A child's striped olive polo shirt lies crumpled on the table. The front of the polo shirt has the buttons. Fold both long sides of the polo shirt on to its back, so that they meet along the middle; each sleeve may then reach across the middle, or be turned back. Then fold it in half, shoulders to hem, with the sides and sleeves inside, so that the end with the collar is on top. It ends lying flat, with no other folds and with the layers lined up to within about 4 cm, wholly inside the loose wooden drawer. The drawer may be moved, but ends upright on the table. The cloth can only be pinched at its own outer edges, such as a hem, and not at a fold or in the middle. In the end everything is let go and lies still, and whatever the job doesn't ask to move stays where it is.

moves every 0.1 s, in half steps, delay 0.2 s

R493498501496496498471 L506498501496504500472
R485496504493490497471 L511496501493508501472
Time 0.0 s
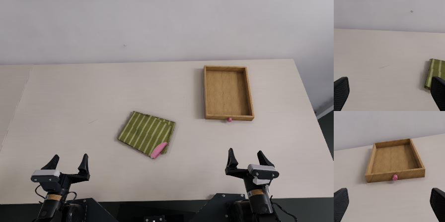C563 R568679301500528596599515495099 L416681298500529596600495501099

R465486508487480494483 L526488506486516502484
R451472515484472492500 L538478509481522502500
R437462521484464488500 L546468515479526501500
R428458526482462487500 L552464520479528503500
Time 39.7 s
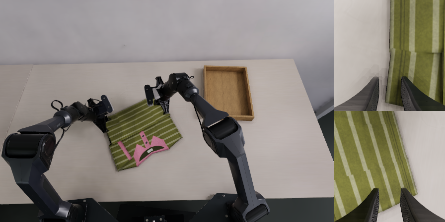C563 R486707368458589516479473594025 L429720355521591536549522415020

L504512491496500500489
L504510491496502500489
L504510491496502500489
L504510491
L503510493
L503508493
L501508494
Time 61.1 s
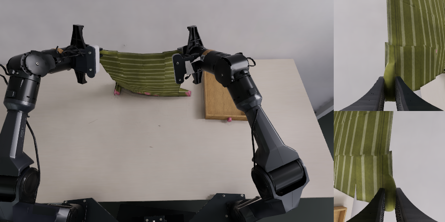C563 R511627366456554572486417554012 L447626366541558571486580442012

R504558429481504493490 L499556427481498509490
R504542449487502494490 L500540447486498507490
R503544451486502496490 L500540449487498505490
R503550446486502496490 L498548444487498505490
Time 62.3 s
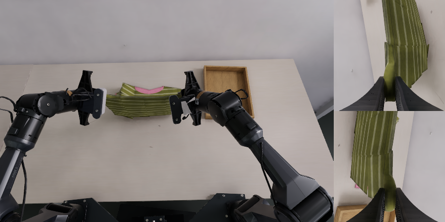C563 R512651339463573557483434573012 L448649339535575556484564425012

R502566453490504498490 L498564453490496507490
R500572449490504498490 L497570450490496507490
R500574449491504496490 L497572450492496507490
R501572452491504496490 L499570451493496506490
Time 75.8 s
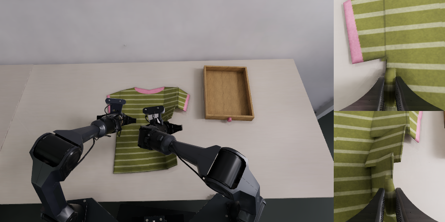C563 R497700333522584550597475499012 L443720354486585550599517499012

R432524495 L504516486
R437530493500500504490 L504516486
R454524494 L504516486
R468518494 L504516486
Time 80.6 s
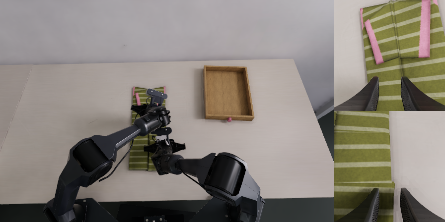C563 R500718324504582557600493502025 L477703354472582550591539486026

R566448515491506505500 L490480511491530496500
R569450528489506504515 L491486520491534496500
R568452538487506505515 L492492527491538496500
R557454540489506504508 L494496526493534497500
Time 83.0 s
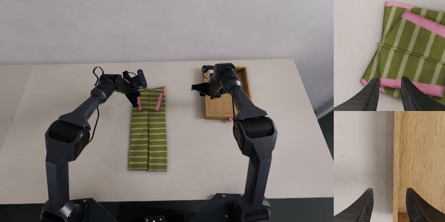C563 R545705372490598514599511494039 L466706381528589537529529409026

R504466506 L498496532510544489500
R504464506505500503500 L502494523507534490500
R506466507505500503500 L505490518506530492500
R504470506505500503500 L505490513506526492500
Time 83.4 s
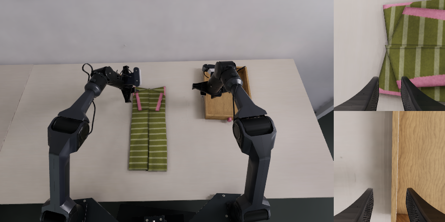C563 R545704373489599513599512495039 L464708388541586532507532405026

R504474506 L505488513506524492500
R501482503 L502488514506522492500
R500490500 L505488509503516493500
L506488507503514493500
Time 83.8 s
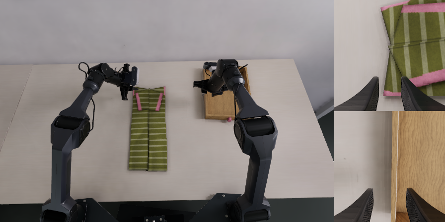C563 R546701374488598515599513495039 L463709391547584528495534406026

L506488507503516493500
L506488505503512493500
L505486503503508495500
L507486499503504495500
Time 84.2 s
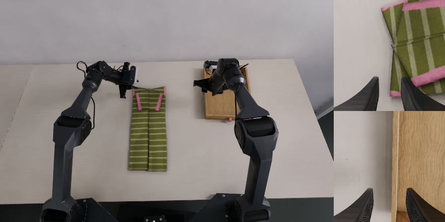C563 R546700374488598515599513495039 L463709393550583526489536407026

L509484500503504495500
L509484500503502495500
L507484499
L504486500
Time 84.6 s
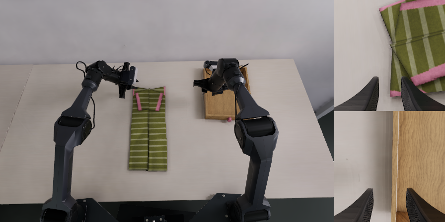C563 R546700374488598515599513495039 L463710393551582525487536408026

L503488499
L501490498
L501494498
hold
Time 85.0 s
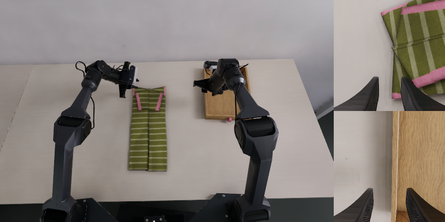C563 R546700373488598515599513495039 L463708393553581525487537408026

hold
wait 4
R501518503 L499512506500500504500
R499534502 L497524512502502510500
R500554504 L496540518504500515500
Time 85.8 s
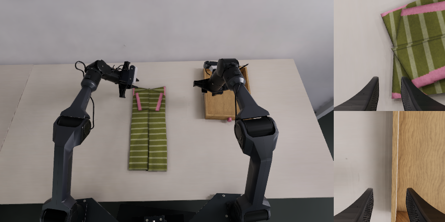C563 R546701373488598515599513495039 L463708393553581525487537408026

R498564508503500499500 L492552518502500519500
R498562508 L498552514503500517500
R497556505 L500544509500500513500
R497546505 L502534505502500510500
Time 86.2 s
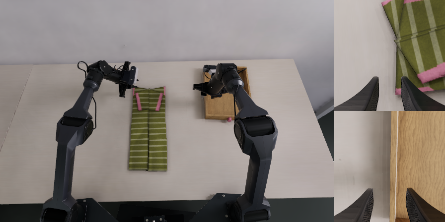C563 R546707373488598515599513495039 L462712395548583527485538409026

R497538505 L501528507502500505500
R496532505 L501526507
R496526503 L502524505502500505500
R496526503 L502522505
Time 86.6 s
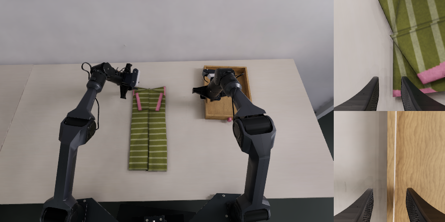C563 R546713373488598516599513495039 L462716396545585527483538409026

R496526503 L501520507
R496528503 L503522504
R496526503 L502524501
R496520503500500500461 L502524501500502504474
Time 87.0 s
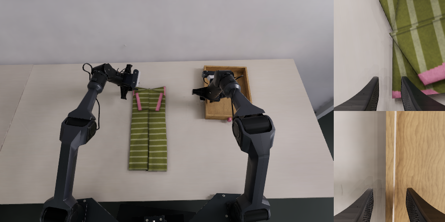C563 R546716374488598516599513495039 L462718396545585528484538409026

R496514503500500500461 L503522499500502504474
R497512501500500500474 L503518499500502504488
R497510501498500499491 L503516499501502503489
R497512501498500499491 L503516499501502503489
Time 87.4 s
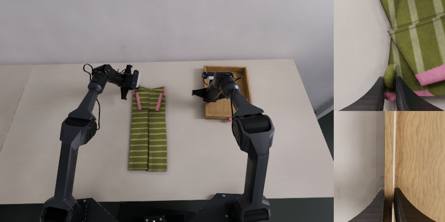C563 R546718374488598516599512495010 L462719397544585528484538409012

R497510501500500500491 L503516499500502504489
R497510501 L503516499
R497510501 L503514499
R497508501 L501514498
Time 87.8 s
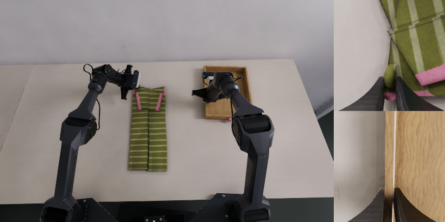C563 R546718374489598516599512496010 L462719397544585529483539410012

R497508501 L502514496
R497508501 L500512496
R499508502 L500512496
R499508502 L499510497
R499508502 L499510497
R499508502 L499510497
R497508501 L500510496
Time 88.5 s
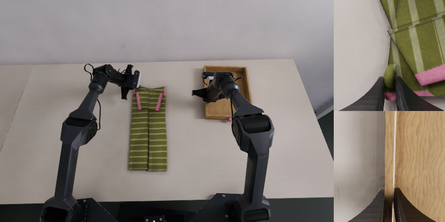C563 R546718374489598516599512496010 L462719397544585529482540410012

R488506492 L501506494
R478504485 L501502489
R458502467498506499491 L503500479
R436502448497508501491 L505500469
R438504449495510502491 L508498468
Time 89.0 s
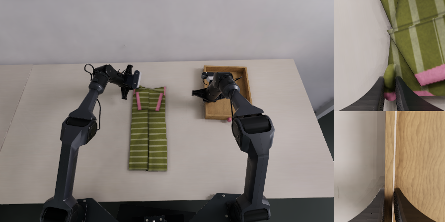C563 R546718373490598517599511496009 L462719397543585530483540410012

R430504443494514504491 L510498460496506498490
R429504440494516504491 L515500450494508499490
R440504445494516504491 L516500452492508498490
R435504441494518504491 L517498450492510498490
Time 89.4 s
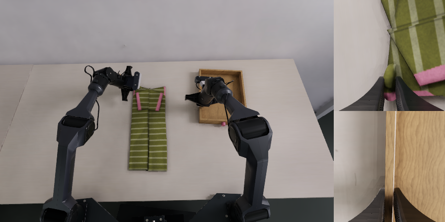C563 R538718367491598519599510494009 L462719395542585533487542410012

R432504437494520504491 L519498445492510498490
R442504444494518504491 L520498448492510498490
R439504441494520504491 L520498452494510499490
R435504436494520504491 L520498457495510497490
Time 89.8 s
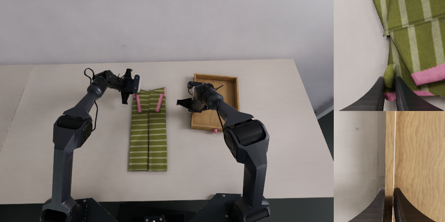C563 R528718360492598519599510489009 L462719391541585533487542410012

R444504445496520505491 L519498458493510497490
R439502441496520505491 L519498465492510498490
R437502437496520505491 L517498468492510498490
R444502445496518505491 L515498472492510498490
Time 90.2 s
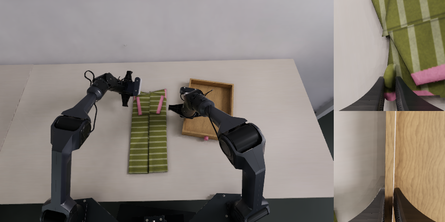C563 R520718353493598519598510483009 L463719389541585534487542410012

R449504449496516505491 L515498472492510498490
R455504455496514505491 L515498472492510498490
R467502467496512503491 L515498472492510498490
R478504476496512503491 L515498474492508498490
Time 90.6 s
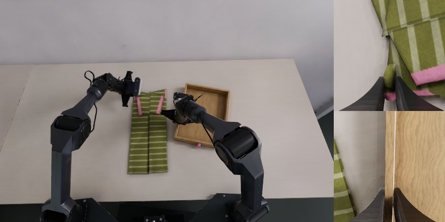C563 R512718347494598519597510479009 L463719388541585533487542410012

R488504483496510503491 L510498483495506497490
R493506488496510503491 L503496495
R493506488496510503519 L496496505
R493504488496510503519 L490496511
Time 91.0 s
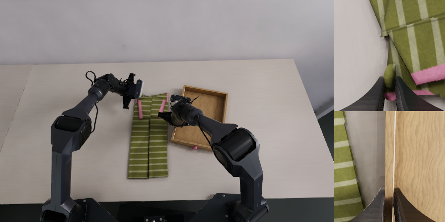C563 R510718345495598520597510478009 L466719384543586527482538409012

R493504488496508503516 L490496513504496500490
R498500495 L490496513504496500490
L492496512
L493496510
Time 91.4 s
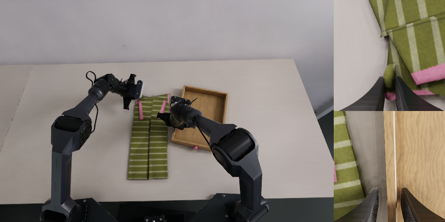C563 R508719343494598518596511473027 L466719383544586526481537409012

L494496508
R500476500 L495498506
R500454500 L497498505
R500428504502494501496 L498498504
R497408512504490502495
